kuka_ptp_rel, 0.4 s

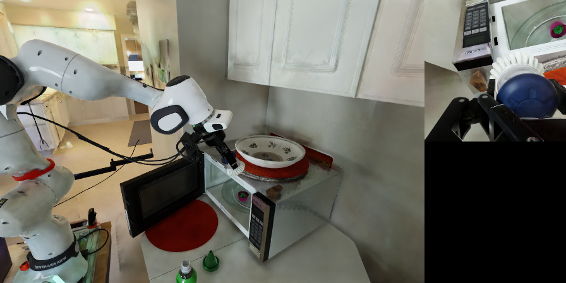R joints -21 -12 12 -130 13 150 -13, 603 -80 436, 52 1 -85, 7 100 5, 58. Camera 287 -660 777, 36 86 -37, 92 -39 0

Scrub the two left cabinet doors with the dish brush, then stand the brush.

PTP_REL {A1 -0.78, A2 6.74, A3 0.29, A4 1.93, A5 -4.78, A6 -2.44, A7 3.32}
GRIP(19.3)
